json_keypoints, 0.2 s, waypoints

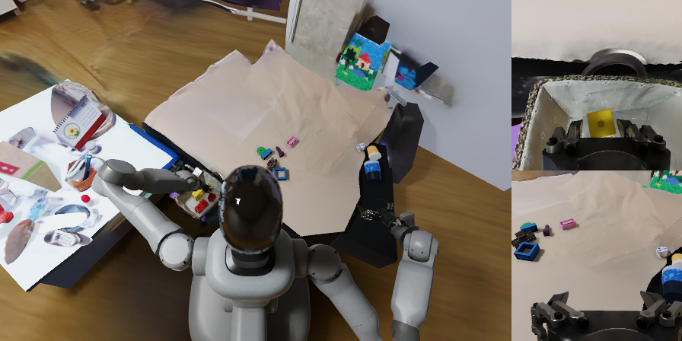R 299 -472 205, 75 28 -60, 35 -94 1, 97. L 467 255 -115, 35 -22 -91, -54 -84 0, 47. Camera -181 -7 1301, 48 1 -88, 6 -100 2
{"right": {"points": [208.4, -505.0, 277.1, 278.2, -417.3, 204.7, 318.9, -526.6, 205.5]}, "left": {"points": [425.4, 281.5, -5.1, 448.7, 226.5, -114.5, 484.9, 283.1, -114.6]}}

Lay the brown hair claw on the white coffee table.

{"left": {"points": [425.7, 280.4, 15.2, 449.2, 225.2, -94.1, 485.5, 282.0, -94.2]}}
